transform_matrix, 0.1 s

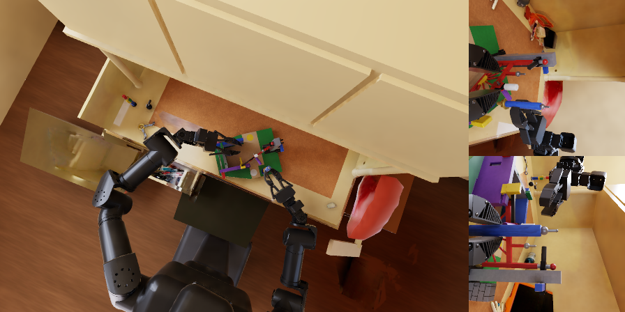R 516 -77 115, 55 83 -2, 83 -55 0, 16. L 552 84 169, 20 -94 -27, -98 -21 0, 22. Camera 413 46 1126, 11 4 -99, 38 -93 0
right matrix: 0.011 0.834 0.552 0.516 0.021 -0.552 0.834 -0.077 1.000 0.002 -0.024 0.115; gripper: 0.016
left matrix: 0.056 -0.978 0.201 0.552 -0.263 -0.208 -0.942 0.084 0.963 0.000 -0.269 0.169; gripper: 0.022

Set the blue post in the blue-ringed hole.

right matrix: 0.015 0.834 0.552 0.515 0.024 -0.552 0.834 -0.077 1.000 0.001 -0.029 0.111; gripper: 0.000
left matrix: 0.056 -0.978 0.200 0.552 -0.265 -0.208 -0.942 0.084 0.963 0.000 -0.270 0.169; gripper: 0.023
